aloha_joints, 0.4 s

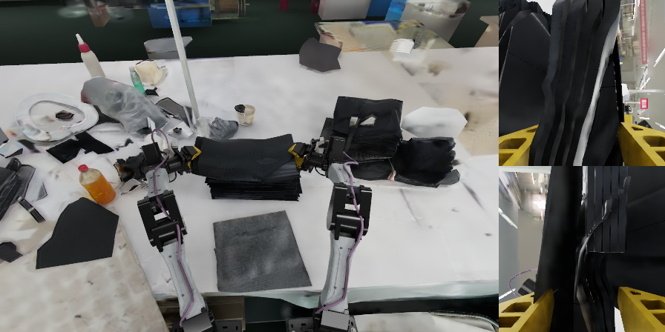R joints -13 138 108 -6 -65 51, 593 -150 228, 53 81 -25, -5 -26 -96, 46. L joints 21 142 117 -16 68 -45, 595 237 233, 60 -76 -24, 6 -26 96, 46. Camera -92 41 970, 65 -1 -76, -3 -100 -1
[0.363, 2.474, 2.049, -0.282, 1.185, -0.787, 0.49, -0.219, 2.404, 1.887, -0.108, -1.136, 0.898, 0.48]

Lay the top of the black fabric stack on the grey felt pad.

[0.388, 2.189, 1.655, -0.212, 1.205, -0.701, 0.04, -0.263, 2.155, 1.565, -0.092, -1.169, 0.794, 0.07]
